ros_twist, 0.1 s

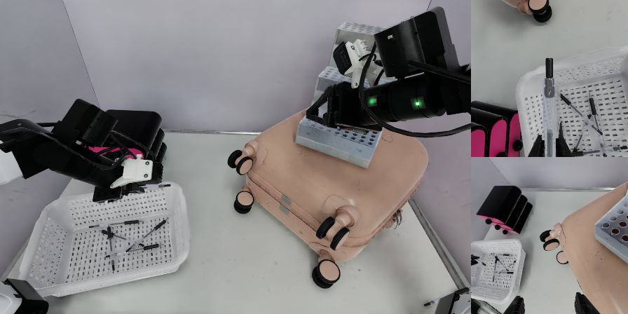R 266 -142 411, 63 51 -59, 35 -86 -37, 39. L 243 226 223, 39 -41 -82, -91 -7 -40, 8. Camera -176 8 685, 76 1 -65, 3 -100 2

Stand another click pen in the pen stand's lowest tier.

right_twist: {linear: {x: -0.075, y: 0.157, z: 0.009}, angular: {x: 0.24, y: 0.28, z: 0.21}}
right_gripper: {position: 0.040}
left_twist: {linear: {x: -0.034, y: -0.235, z: 0.175}, angular: {x: -0.82, y: 0.12, z: 0.38}}
left_gripper: {position: 0.000}
